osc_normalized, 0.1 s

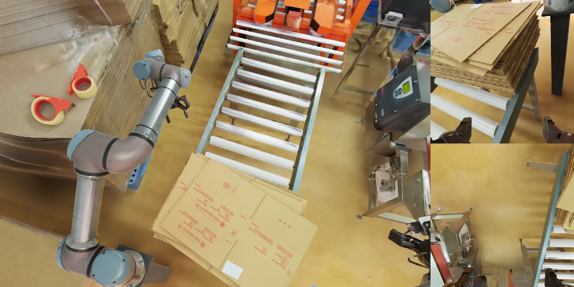R 374 -468 1268, 47 0 -88, 1 100 0, 88. L 660 419 1022, -50 -49 -71, -39 86 -31, 88. Camera 83 41 2126, 42 14 -90, 32 -95 0

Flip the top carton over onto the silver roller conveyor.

[0.000, 0.000, 0.000, 0.000, 0.000, 0.000, -1.00, -0.035, -0.132, -0.014, -0.127, -0.020, -0.106, -1.00]
